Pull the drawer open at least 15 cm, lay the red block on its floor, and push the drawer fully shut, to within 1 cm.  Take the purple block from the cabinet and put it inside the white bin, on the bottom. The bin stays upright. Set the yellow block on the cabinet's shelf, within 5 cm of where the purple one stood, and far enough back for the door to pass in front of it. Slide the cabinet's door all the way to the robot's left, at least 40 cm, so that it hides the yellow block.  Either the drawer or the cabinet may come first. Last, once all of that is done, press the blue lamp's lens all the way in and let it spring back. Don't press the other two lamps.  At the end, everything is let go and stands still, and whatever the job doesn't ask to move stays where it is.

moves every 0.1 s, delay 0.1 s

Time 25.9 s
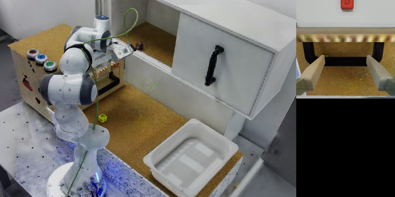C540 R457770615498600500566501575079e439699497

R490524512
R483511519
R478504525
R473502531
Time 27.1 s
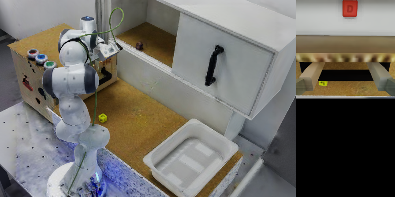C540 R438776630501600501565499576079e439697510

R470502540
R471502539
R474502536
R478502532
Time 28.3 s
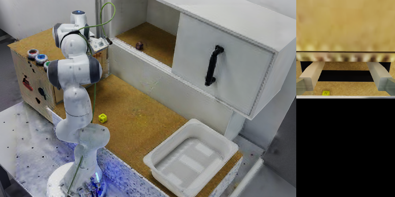C540 R423775643497600501565501576079e440698524

R491503520498501497500
R493503519498501497500
R495503517499502497500
R497503515499502497500
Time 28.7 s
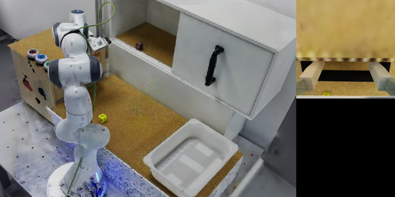C540 R421775645497600501565501576079e440698526

R497503515499501497500
R497503515499501497500
R497503515499501497500
R497503515499501497500
R497503515499501497500
R497503515499501497500
R497503514
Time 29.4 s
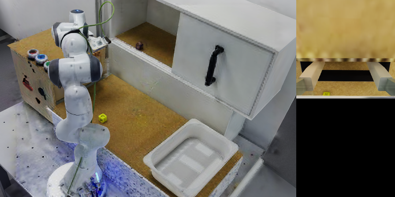C540 R421775645499600500566501575079e440698527

R496503513
R495503513
R495502512
R495502512
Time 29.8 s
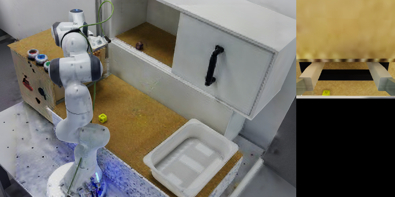C540 R422775645500600499566501575079e441698528

R495502512
R504497505
R513492498
R526486492
R537480486501498499500
R540479481
R544476484500490496500
R546475488500483493500
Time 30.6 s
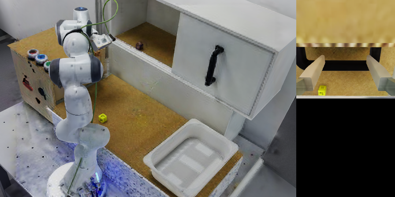C540 R431770644500600500564500577079e441698526

R535482491500485493500
R536482497500483492500
R539481501499480491500
R532485500499484493500
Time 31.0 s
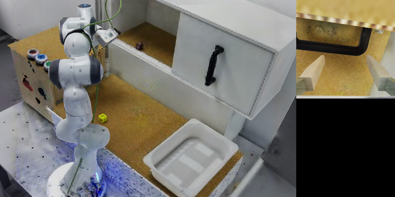C540 R440765645508600502549495587079e442697524

R536482502499483492500
R540481504499480491500
R533485502499484493500
R536484504498482492500
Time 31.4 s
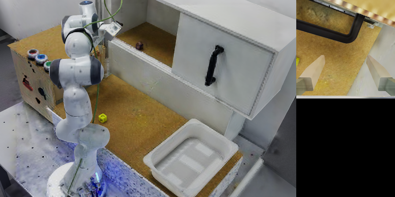C540 R449760647515599505532491594079e442697524

R540482505498480491500
R533486504498484493500
R536484506499483493500
R540483508499480491500
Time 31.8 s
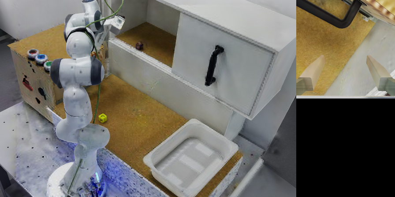C540 R457755649521598508515489598079e443697524

R533487506499484493500
R536486509499482492500
R540485511499480491500
R533488509500484492500
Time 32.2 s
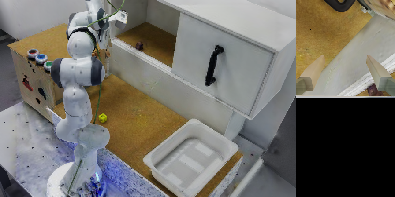C540 R466750651526596512495489599079e444697524

R537489512500482492500
R541489514499480491500
R534492511499484493500
R538492514499482492500
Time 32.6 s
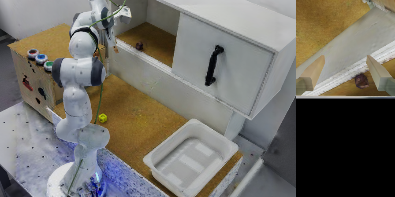C540 R475746654531594518477489597079e444697524

R541493518499480491500
R534496516499484492500
R537498518499482492500
R539499520499481491500
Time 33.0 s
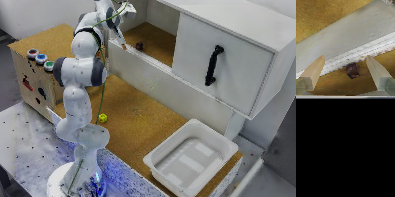C540 R484744658533591524460491591079e446698525

R534499518499484492500
R533500517499485492500
R530501516499486493500
R528501516499486493500
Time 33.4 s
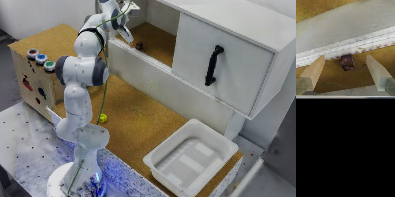C540 R492744664535589530445494583079e447698527

R527502514499488494500
R522502511499491495500
R519502509499493496500
R517502508499494496500
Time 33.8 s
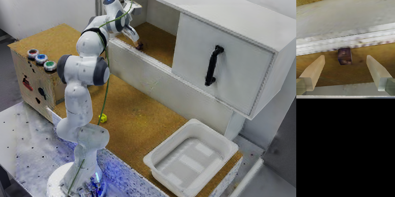C540 R496744667536587533436497577079e448698529

R517502508499494496500
R517502508499494496500
R518502508499494496500
R518502507500494497500
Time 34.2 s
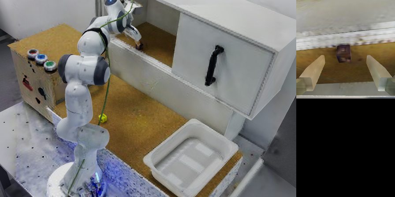C540 R498744669536586535432498574079e449698530

R516502506500496497500
R513502504499497498500
R510502502
R509501502
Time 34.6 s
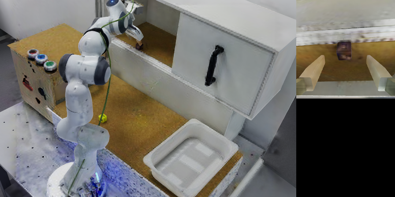C540 R500745670536586536430499571079e449699531

R509501501
R509501501
R508502501
R508502501
R508502501
R508502501
R508502501
R508502501
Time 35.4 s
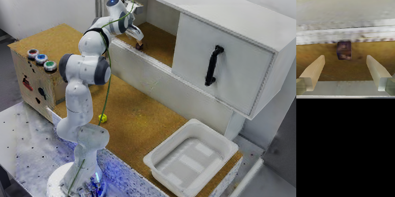C540 R501745670536586536430500571079e449699531

R506501501
R504500501
hold
hold
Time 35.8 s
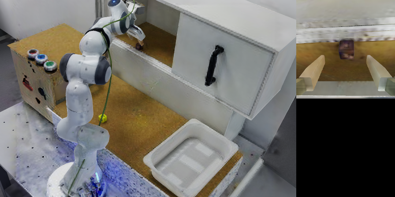C540 R503745670537586536429501571079e450699532

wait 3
R499500499
R499500499
R499500499
R499500499
R499500499
R499500499
R502508502
R505515505
R505515505
R507519506
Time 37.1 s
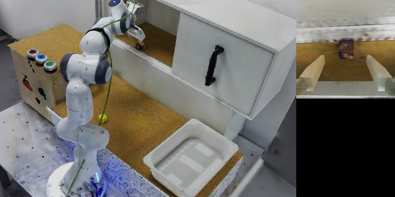C540 R503747671536586536429501571079e450699533

R508519506
R509518506
R509516505
R507512504
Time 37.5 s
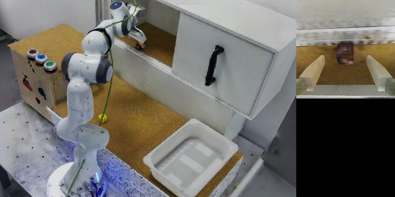C540 R504751673536586536429500571079e451700535

R506510503
R505510502
R506510502
R506511503
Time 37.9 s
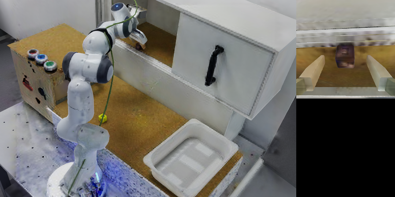C540 R505753674536586536429500570079e452700536

R506510502
R505508501
R504506500
R503504499
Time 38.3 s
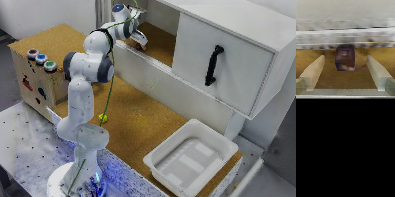C540 R506755675536586536429500570079e452700537

R503503499
R502502499
R501502499
hold
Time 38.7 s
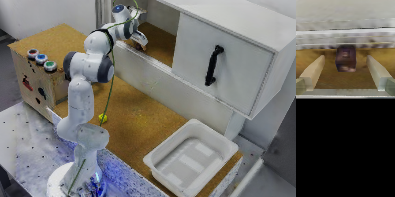C540 R507756675536586536429501570079e452700537

hold
R501501499501501500460
R501501499501501500460
R501500499501501500460
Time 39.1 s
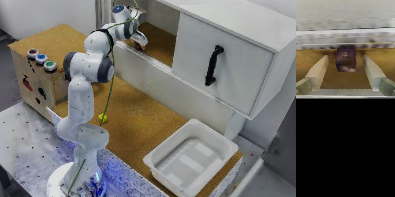C540 R507756675536586536429501570055e452700537

R500500499500501500460
R500500499500501500466
R500500498500501500466
R500500498500501500466
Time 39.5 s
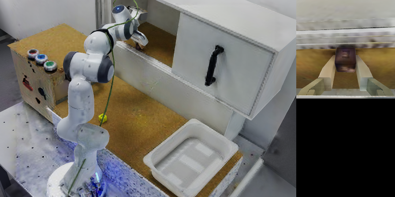C540 R507756675536586536429501570034e452700537

R498490492
R496479486
R494474473500504500490
R492470459500507500490
R492475459500507501490
R492483451500509501490
